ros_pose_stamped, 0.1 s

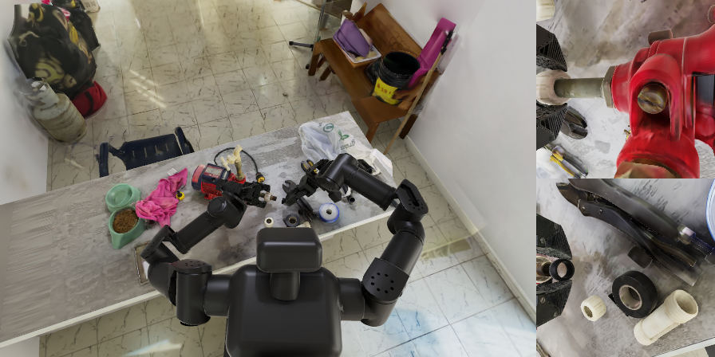R 451 -16 66, -13 62 -78, -90 25 35, 25. L 473 60 58, 33 -45 -83, 85 -24 47, 38. Camera -148 25 1228, 52 3 -85, 3 -100 -1
right_pose: {position: {x: 0.4506, y: -0.0165, z: 0.0659}, orientation: {x: -0.528, y: 0.781, z: 0.309, w: 0.126}}
right_gripper: {position: 0.0254}
left_pose: {position: {x: 0.4725, y: 0.0595, z: 0.0582}, orientation: {x: 0.787, y: 0.544, z: 0.008, w: 0.291}}
left_gripper: {position: 0.0381}

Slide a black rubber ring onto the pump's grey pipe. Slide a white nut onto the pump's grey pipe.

right_pose: {position: {x: 0.4522, y: -0.0125, z: 0.0657}, orientation: {x: -0.527, y: 0.781, z: 0.309, w: 0.126}}
right_gripper: {position: 0.0000}
left_pose: {position: {x: 0.4748, y: 0.0645, z: 0.0590}, orientation: {x: 0.786, y: 0.545, z: 0.009, w: 0.291}}
left_gripper: {position: 0.0000}
